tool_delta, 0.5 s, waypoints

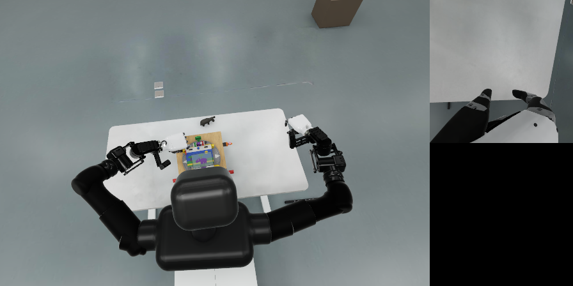R 362 978 628, -25 93 26, -23 -32 92, 30, tips -3 141 199, -3 174 212, -20 118 166, -41 123 160, -62 131 156. L -167 1002 523, 26 95 15, 90 -30 32, 23, tips 13 119 201, 14 163 215, 27 115 170, 49 119 164, 70 124 158. Camera 1151, -1 87 49, 100 1 0

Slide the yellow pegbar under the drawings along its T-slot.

R500500500500500500499t500501500i500501500m500500500 L499507501500500500498t500500500i500500500r500500500
